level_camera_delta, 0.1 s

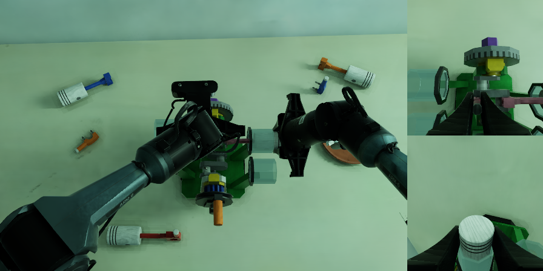R 155 733 347, -25 93 27, -1 28 -96, 40. L -11 694 352, 1 88 47, 100 -1 0, 10. Camera 855, -1 90 44, 100 1 0

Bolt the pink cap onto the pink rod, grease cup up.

R500500500500500500460 L501503502500500500490
